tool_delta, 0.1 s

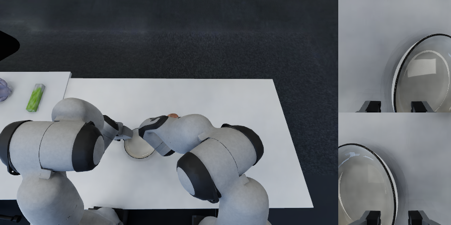R -40 1006 351, -40 91 2, 91 40 -6, 28. L -239 1006 370, 41 91 -3, 91 -41 -7, 30. Camera 1070, 2 88 47, 100 -2 0

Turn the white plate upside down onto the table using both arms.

R501500503500500500502 L501499503500500500501
